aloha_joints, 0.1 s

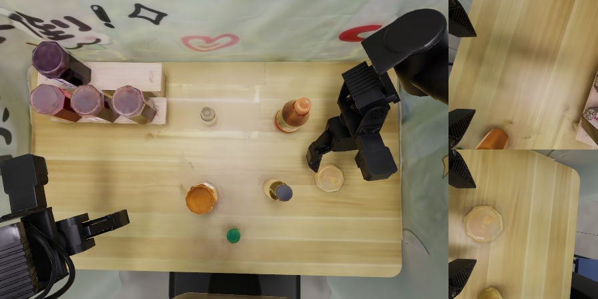R joints -44 -31 84 -57 49 -68 57, 175 -230 65, -49 -7 -87, -14 99 0, 93. L joints 69 63 3 -143 99 17 62, 47 269 192, -1 1 -100, 31 -95 -1, 95. Camera 161 4 785, 7 4 -100, 3 -100 -4
[1.198, 1.096, 0.059, -2.503, 1.733, 0.295, 1.074, 0.92, -0.766, -0.547, 1.459, -0.989, 0.851, -1.179, 0.989, 0.91]

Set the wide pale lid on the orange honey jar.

[1.198, 1.093, 0.060, -2.507, 1.732, 0.293, 1.074, 0.92, -0.766, -0.547, 1.459, -0.989, 0.851, -1.179, 0.989, 0.91]
